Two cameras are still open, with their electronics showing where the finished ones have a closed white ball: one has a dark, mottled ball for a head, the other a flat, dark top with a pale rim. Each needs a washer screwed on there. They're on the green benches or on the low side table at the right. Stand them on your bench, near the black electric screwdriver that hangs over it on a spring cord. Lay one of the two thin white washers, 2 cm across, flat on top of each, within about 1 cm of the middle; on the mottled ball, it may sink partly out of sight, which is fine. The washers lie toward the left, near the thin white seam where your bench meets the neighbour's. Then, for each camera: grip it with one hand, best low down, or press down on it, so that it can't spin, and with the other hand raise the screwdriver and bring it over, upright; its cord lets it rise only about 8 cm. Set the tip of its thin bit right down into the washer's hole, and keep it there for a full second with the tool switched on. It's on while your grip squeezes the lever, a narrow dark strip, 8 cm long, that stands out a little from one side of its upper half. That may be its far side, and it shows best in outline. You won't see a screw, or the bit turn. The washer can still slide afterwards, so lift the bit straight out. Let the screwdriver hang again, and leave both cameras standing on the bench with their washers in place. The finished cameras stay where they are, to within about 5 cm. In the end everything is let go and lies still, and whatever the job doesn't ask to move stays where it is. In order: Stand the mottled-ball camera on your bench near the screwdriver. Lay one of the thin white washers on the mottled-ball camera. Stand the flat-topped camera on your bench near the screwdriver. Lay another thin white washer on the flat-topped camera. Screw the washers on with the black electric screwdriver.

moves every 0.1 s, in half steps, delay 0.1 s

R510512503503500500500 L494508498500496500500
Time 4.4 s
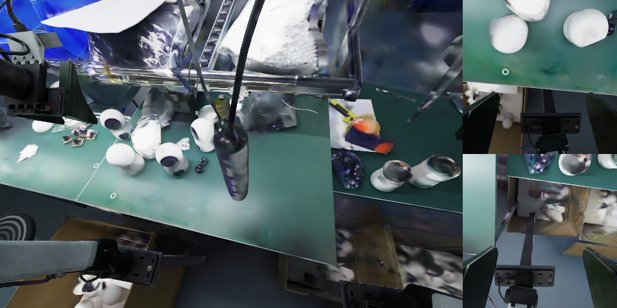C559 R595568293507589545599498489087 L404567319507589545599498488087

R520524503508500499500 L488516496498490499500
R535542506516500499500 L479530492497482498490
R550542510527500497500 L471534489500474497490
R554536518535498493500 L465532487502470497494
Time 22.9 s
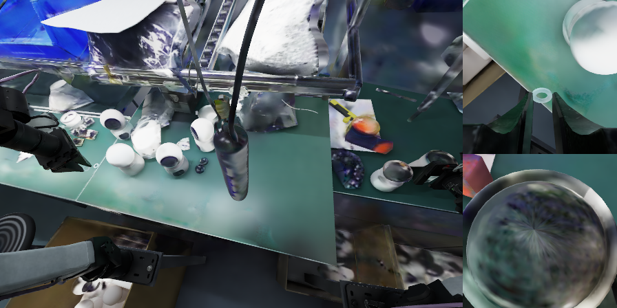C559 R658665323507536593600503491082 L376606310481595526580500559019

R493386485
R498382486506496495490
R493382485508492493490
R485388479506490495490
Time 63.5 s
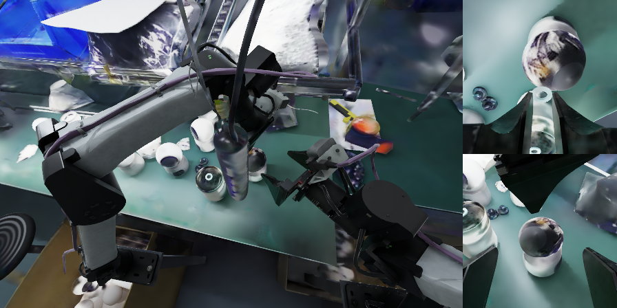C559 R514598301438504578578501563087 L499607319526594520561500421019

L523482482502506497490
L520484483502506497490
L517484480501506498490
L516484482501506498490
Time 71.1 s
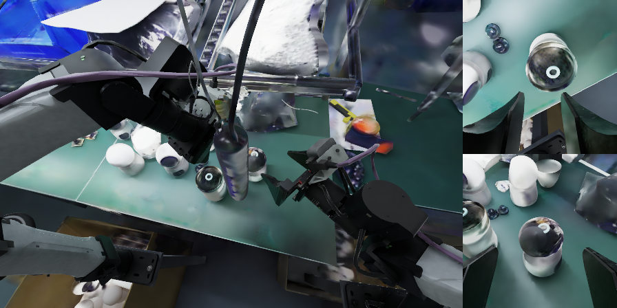C559 R514598301438504578578501563087 L469592306530592527568500427040

L499412457544512450508
L510416456542514449512
L520420460541516451508
L527426463538518451511
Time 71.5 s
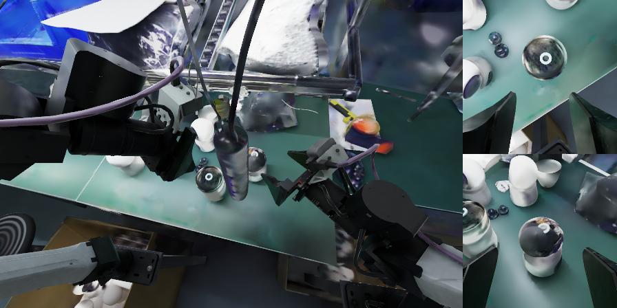C559 R514598301438504578578501563087 L464582297547579540565500424055

L530426463538518448506
L537426463536520447509
L543424462536520444506
L547420463535522442509
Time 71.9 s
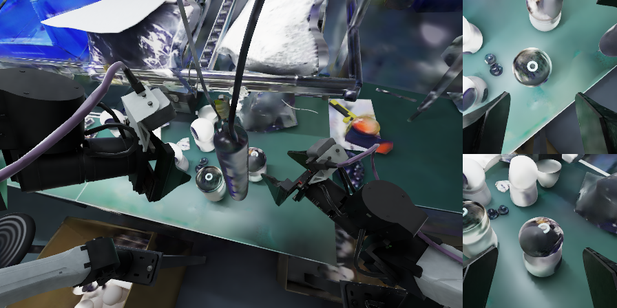C559 R514598301438504578578501563087 L465575290563563546559499419067

L548418461534522440505
L547414460532522439508
L548408458533522438505
L546406457533522438508
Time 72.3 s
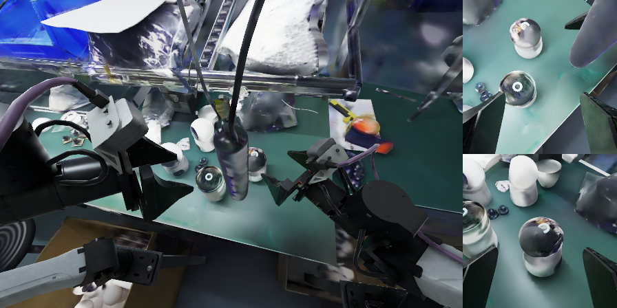C559 R514598301438504578578501563087 L470569283579540545550498414078

L543404455533522438505
L546408464531520441506
L548410476529516444500
L560422497523510455500
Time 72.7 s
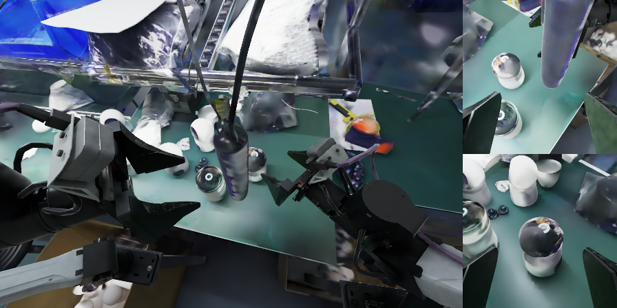C559 R514598301438504578578501563087 L475564278589522540541498409084

L566430509520506463500
L553440509517504470500
L547450510515502476500
L540444507515502476500
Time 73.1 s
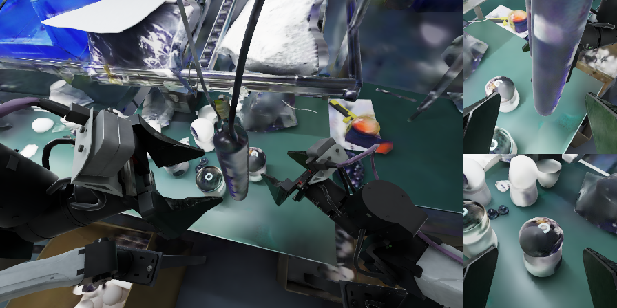C559 R514598301438504578578501563087 L484562279591515538539498408085

L537434507515502473500
L531434505515502473500
L528426503515502473500
L523422502516502472500
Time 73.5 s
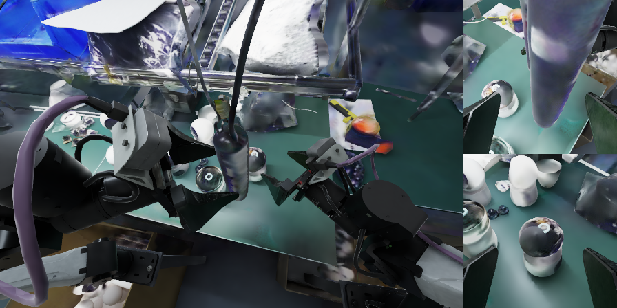C559 R514598301438504578578501563087 L489564281591516538539498408085

L522424501515502473500
L520428500515502473500
L518430499513502475500
L518430499513502475500
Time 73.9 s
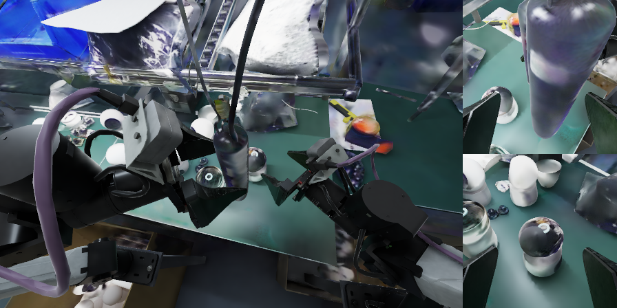C559 R514598301438504578578501563087 L492563283591515538539498408085

L518430499513502475500
L512432497513502475500
L508432496513502475500
L505432494513502475500
